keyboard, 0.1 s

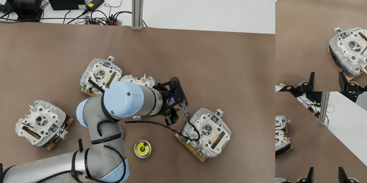R 478 296 338, -45 74 50, 66 -10 74, 43. L 146 594 207, 57 79 25, 30 8 -95, 44. Camera 846, 3 92 40, 100 -3 0

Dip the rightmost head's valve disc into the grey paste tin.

L> d10 f3 s15 e2 l1 x1
